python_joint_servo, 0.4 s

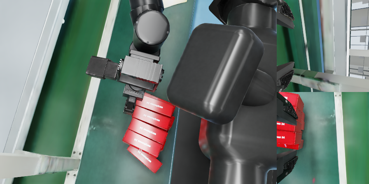R joints 76 -145 -73 -148 -173 -27 -79, 244 -36 168, 11 0 -99, -6 -100 0, 64. L joints 21 10 53 -160 33 65 -36, 374 339 279, 93 -24 -27, -25 -97 2, 82. Camera 183 174 994, 5 -26 -96, -98 -19 0
right.servo_j([1.328, -2.531, -1.279, -2.578, -3.016, -0.471, -1.371])
right.gripper.move(0.064)
left.servo_j([0.367, 0.170, 0.920, -2.792, 0.569, 1.132, -0.630])
left.gripper.move(0.082)

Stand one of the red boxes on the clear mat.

right.servo_j([1.432, -2.569, -1.159, -2.560, -2.873, -0.602, -1.331])
right.gripper.move(0.058)
